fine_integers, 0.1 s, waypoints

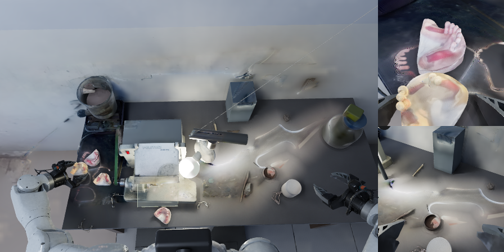R 260 -504 298, 69 41 -59, 50 -87 -1, 79. L 413 499 12, 52 -49 -70, -69 -72 0, 78. Camera 32 -14 1251, 44 -1 -90, -2 -100 0
26014,-50388,29816,-25196,-6627,-12674,7880,41269,49907,1247,24632,-9930,10441,7767

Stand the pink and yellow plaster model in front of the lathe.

26014,-50388,29816,-25196,-6627,-12674,7880,41322,49943,1091,24666,-9908,10418,2840
